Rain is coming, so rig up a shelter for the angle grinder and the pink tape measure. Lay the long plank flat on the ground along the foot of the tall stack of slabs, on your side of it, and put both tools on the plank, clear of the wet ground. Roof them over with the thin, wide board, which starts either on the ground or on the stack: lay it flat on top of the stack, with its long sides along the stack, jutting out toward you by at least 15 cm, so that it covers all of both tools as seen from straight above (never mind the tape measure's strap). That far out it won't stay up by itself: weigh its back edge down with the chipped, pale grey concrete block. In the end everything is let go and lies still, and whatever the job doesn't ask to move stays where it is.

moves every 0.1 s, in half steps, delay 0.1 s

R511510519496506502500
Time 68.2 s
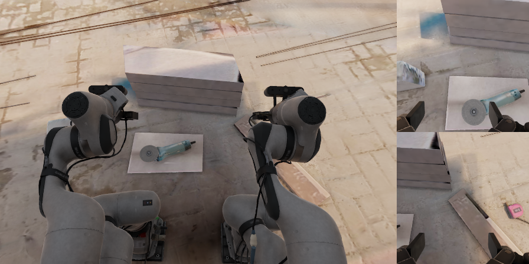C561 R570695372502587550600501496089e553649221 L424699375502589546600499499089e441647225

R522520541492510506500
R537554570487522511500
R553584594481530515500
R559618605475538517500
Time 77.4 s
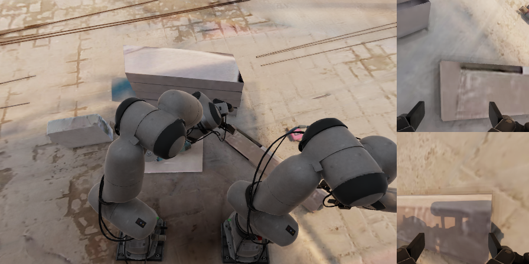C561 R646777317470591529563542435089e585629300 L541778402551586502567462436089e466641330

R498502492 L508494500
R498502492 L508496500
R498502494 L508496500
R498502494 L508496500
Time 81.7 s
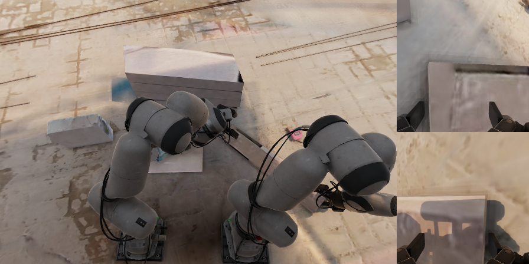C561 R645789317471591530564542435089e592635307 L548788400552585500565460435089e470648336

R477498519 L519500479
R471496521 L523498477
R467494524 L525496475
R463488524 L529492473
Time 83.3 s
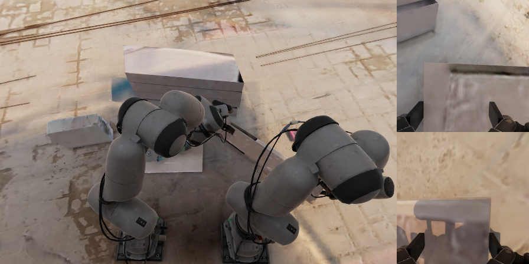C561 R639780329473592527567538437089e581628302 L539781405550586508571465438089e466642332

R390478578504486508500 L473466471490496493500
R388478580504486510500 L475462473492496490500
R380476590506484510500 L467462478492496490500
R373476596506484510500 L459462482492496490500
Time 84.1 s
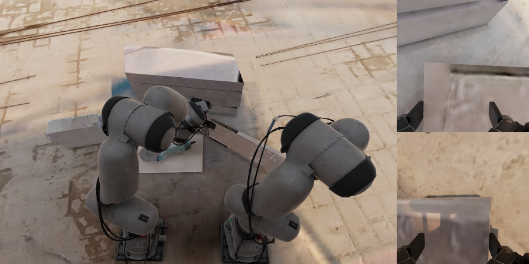C561 R621781350470593522576537447089e574626304 L511782412546588514580466450089e457638332

R383476574505490512500 L493460474493500486500
R374476584505488512500 L481462481493498486500
R385476570505490512500 L499462476493500486500
R381476572505488512500 L499460478491500484500
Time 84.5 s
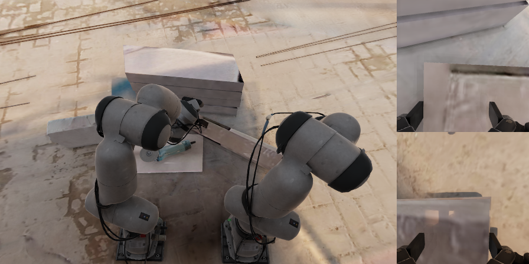C561 R615781358469593520578537450089e572626306 L502782414545588517582467453089e454637332

R381476574505488512500 L499460480491498484500
R376476582505486512500 L489460483493498484500
R387476570505488512500 L507462478493500484500
R385476574503488512500 L505462480493500484500
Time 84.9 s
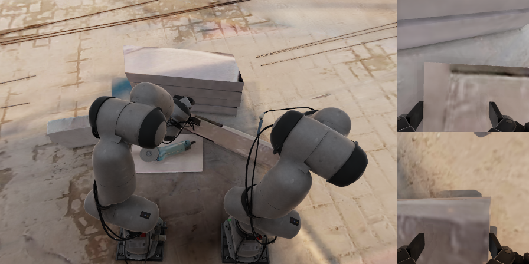C561 R606780366468593519581537454089e570626308 L491781417544588519585467458089e451637332

R386478576503488512500 L505462482493498484500
R378480584503486512500 L497462486493498484500
R389482570501488512500 L513462481493500482500
R385486572501488512500 L511462483493500482500
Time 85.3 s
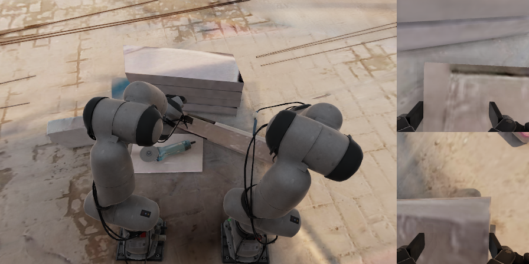C561 R598779376468593519583537459089e568627310 L480781420542588522587468463090e447636332

R383488574499486512500 L509462486493500482500
R378488582499486512500 L502462490495498482500
R389488570499488512500 L515462485495500482500
R385488570499488512500 L513462487495500482500
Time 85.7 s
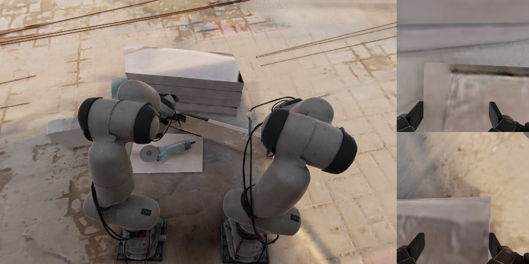C561 R590779385467593517585537464089e566628314 L470782422541588524589467468090e445636333

R385488572499486512500 L511462489495500482500
R378488578499486512500 L504460494495498482500
R387486568499488512500 L518460493495500482500
R383488568497488512500 L516462497497500482500
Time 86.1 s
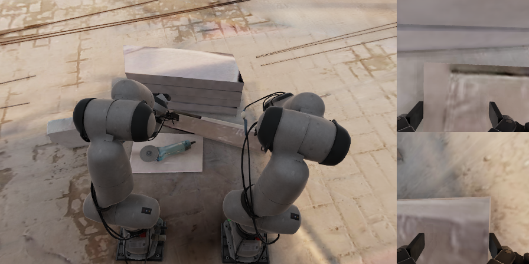C561 R582779394466593515587538469089e564629318 L460781424540588526591467473090e442636333

R381488570497488512500 L514462499497500484500
R376486576497486512500 L506462506497498484500
R385486564497488512500 L520462503497500482500
R383486564495486512500 L516464507497500482500
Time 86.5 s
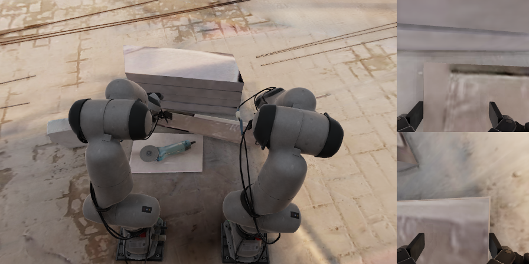C561 R574779404465592515589538473089e562631323 L450781426538588529592468478090e439636333

R383486560495486512500 L516464509497502482500
R383486560495484512500 L517466511497502482500
R392486545493486512500 L528468509497504484500
R398486537493486512500 L534472506495506484500
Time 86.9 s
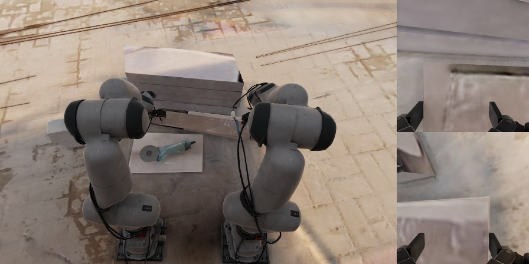C561 R567780413464592514589538477089e561634327 L442780428537587531593467483090e437636333

R403484529491488510500 L542474506495506484500
R405482525491488510500 L544476506495506484500
R407482521493488510500 L546476506495506484500
R411482512493490510500 L552478503495506484500
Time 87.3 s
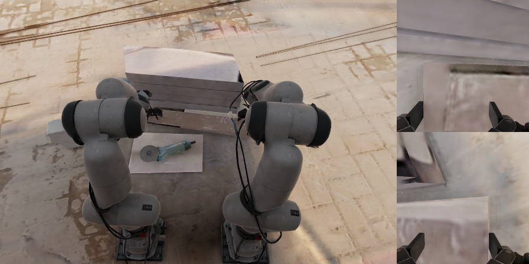C561 R563780417464592513590538480089e560636330 L438779429536587532593467485090e436636334

R414482508493490510500 L556478503495508484500
R416482506491490510500 L558480503495508484500
R416482508491490510500 L556480505495508484500
R414482508491490510500 L556478505495508484500
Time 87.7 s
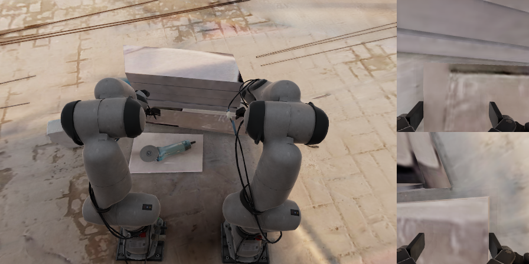C561 R562780420464592513590538481089e559636331 L436779429536587533593467486090e435636334

R412482508491490510500 L554478505495508484500
R416482502491492510500 L558478503495508484500
R422482498491492510500 L562478503495508484500
R426480494493492510500 L566478501495508484500
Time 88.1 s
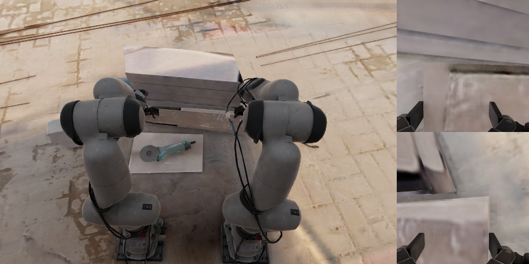C561 R560780422463592512591538482089e559637332 L434779430536587533593467486090e434637334

R427480492493492510500 L570478501495510484500
R429480491493492510500 L570478501495510484500
R429480491493492510500 L570478501495510484500
R429480491493492510500 L570478501495510484500
R429480491493492510500 L570478501495510484500
R429480491493492510500 L570478501495510484500
R429480491493492510500 L570478501495510484500
R429480491493492510500 L570478501495510484500
R429480491493492510500 L570478501495510484500
R429480491493492510500 L570478501495510484500
R427492488493492510500 L570492503495510484500
R427506482493492510500 L568506505495510484500
R425518478493492510500 L569518509495510484500
R425526478493492510500 L569526513495510484500
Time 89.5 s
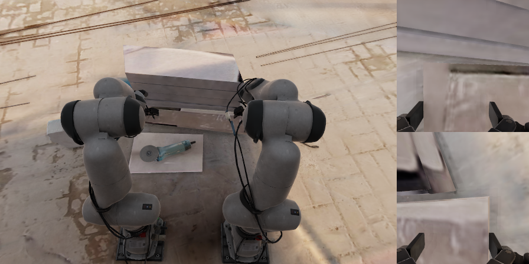C561 R559782421463592511590538481089e559638334 L433782430536588532593467487090e434638336

R427524482494494510500 L571520515497508484500
R429518485496494510500 L573514514499508482500
R431508491498494510500 L575504514499508482500
R432502495500494510500 L575498512499508482500
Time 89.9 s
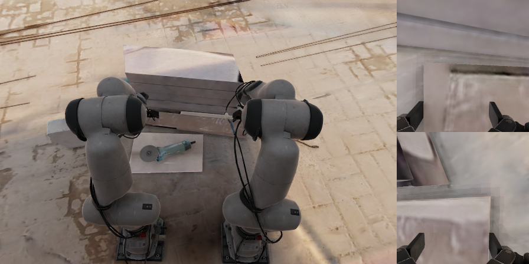C561 R558788418463593509591538480089e559640336 L433788430536588531593467487090e434641340

R432496497501494512500 L575492512501508484500
R432496499501494512500 L575490510501508484500
R440492501499494512500 L568488507501506484500
R446490505498494510500 L562488505499506484500
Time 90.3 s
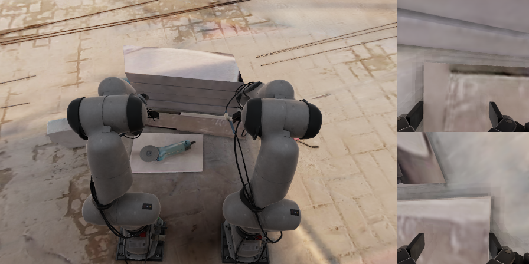C561 R558790418463593509590538481089e559641337 L433789430536588531593467486090e434642341

R462490510498494510500 L550488500499506484500
R477492515498494510500 L536490494499508484500
R493492520498494510500 L522492491499508484500
R507494524498494510500 L509492486499506486500
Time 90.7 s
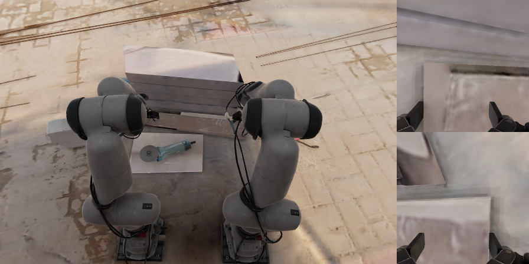C561 R559790419462592509590539480089e560642338 L433789430538587531592465485089e433642341

R513496521498492508500 L503494486499504488500
R517500515498492506500 L497494486500504492500
R510502504498492504500 L500492490500502492500
R504504496498492502500 L504492492500502494500
